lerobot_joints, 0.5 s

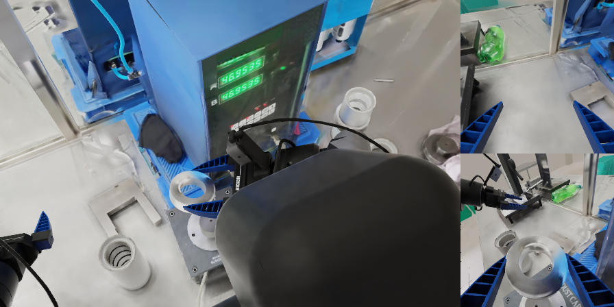R joints -3 -32 9 -135 110 -57 72, 335 -8 217, 42 85 -32, 82 -51 -27, 81. L joints -8 14 32 -126 -138 -82 -63, 444 321 171, 80 -21 -57, -25 -97 0, 102. Camera 15 81 955, 43 -22 -88, -45 -89 0
{"right_j1.pos": -3.4, "right_j2.pos": -32.0, "right_j3.pos": 8.7, "right_j4.pos": -134.7, "right_j5.pos": 109.5, "right_j6.pos": -56.8, "right_j7.pos": 72.2, "right_grip.pos": 80, "left_j1.pos": -7.6, "left_j2.pos": 14.2, "left_j3.pos": 32.2, "left_j4.pos": -125.8, "left_j5.pos": -138.1, "left_j6.pos": -82.3, "left_j7.pos": -63.2, "left_grip.pos": 100}

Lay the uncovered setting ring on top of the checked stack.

{"right_j1.pos": -30.6, "right_j2.pos": -28.3, "right_j3.pos": 36.3, "right_j4.pos": -129.8, "right_j5.pos": 133.4, "right_j6.pos": -59.7, "right_j7.pos": 92.5, "right_grip.pos": 40, "left_j1.pos": -7.6, "left_j2.pos": 14.2, "left_j3.pos": 32.2, "left_j4.pos": -125.8, "left_j5.pos": -138.1, "left_j6.pos": -82.3, "left_j7.pos": -63.2, "left_grip.pos": 100}
